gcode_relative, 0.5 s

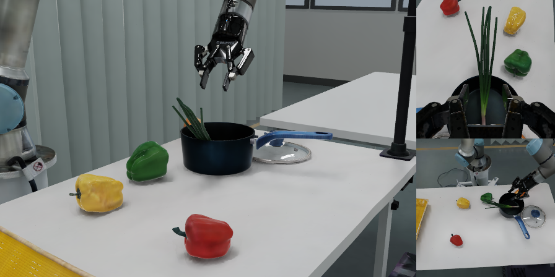R 428 -326 197, -49 -43 -75, -66 75 1, 50. Camera -99 -1384 403, 42 87 -27, 90 -43 0

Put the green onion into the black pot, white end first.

G91 G1 X0.1 Y0.4 Z-1.5 A-0.1 B0.3 C0.0 S49.4
